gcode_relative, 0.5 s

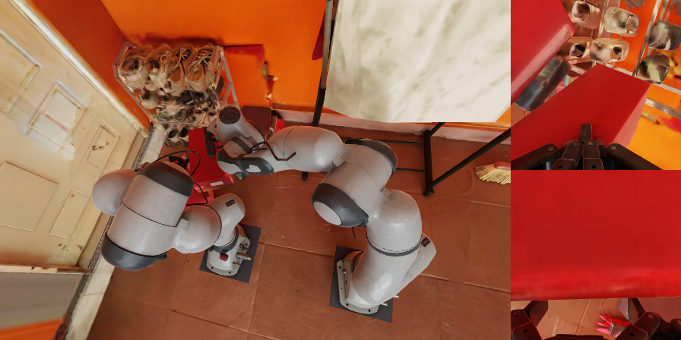R 343 346 375, 9 26 -96, 91 38 19, 88. L 268 520 384, 84 -22 -50, 54 22 81, 0. Camera -106 -2 1326, 37 20 -91, 24 -96 -12

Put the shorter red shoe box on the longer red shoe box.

T1 G91 G1 X-41.2 Y50.7 Z5.3 A0.0 B0.1 C3.8 S88.2
T2 G91 G1 X-49.2 Y47.1 Z4.2 A-0.1 B0.2 C3.9 S0.1
